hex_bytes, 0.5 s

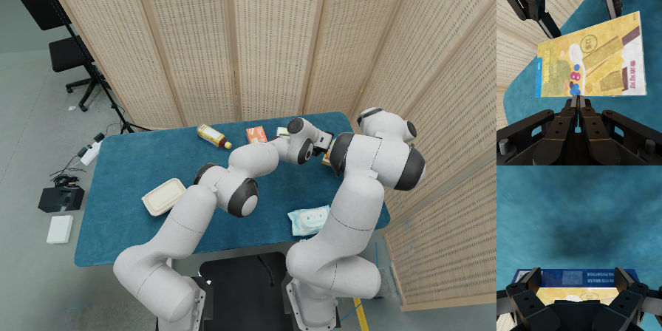R 450 1041 710, -44 87 23, -43 2 -90, 85. L 347 1024 752, 55 79 26, -37 52 -77, 2. Camera 1136, -2 84 54, 100 2 0

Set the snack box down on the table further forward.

41BC389EB7C980F80900056AB564AC7FA7FC7F9FFC
